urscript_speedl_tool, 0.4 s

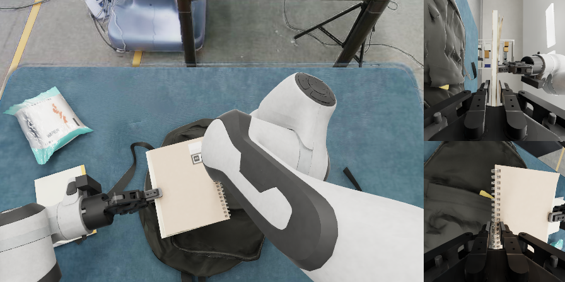R 12 655 194, -40 91 -11, -88 -41 -25, 13. L -141 677 151, 96 0 28, 0 -100 0, 15. Camera 847, -1 92 39, 100 1 0

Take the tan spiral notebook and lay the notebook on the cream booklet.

speedl(in_tool([0.000, 0.003, 0.000, 0.00, 0.00, -0.01]), a=5) # right
rq_move(136) # right
speedl(in_tool([-0.001, -0.001, 0.002, 0.00, 0.00, 0.00]), a=5) # left
rq_move(254) # left
